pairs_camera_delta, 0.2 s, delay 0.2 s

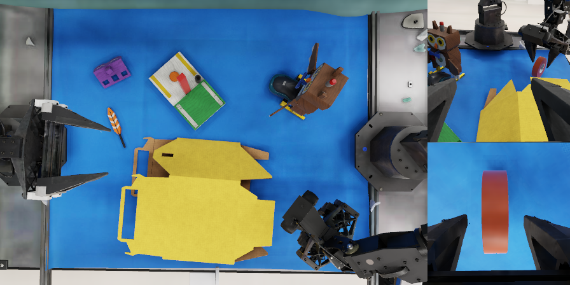R 247 199 656, 1 2 100, 61 -80 0, 49. L -185 14 430, 100 4 7, -3 100 -7, 64. Camera 722, 0 -2 -100

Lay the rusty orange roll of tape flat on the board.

R: position x=+0 y=+0 z=-15 rotation rx=-0.1 ry=-0.6 rz=+0.0 grip=-49 | L: position x=+15 y=+5 z=+5 rotation rx=-10.6 ry=-6.0 rz=+0.0 grip=-5
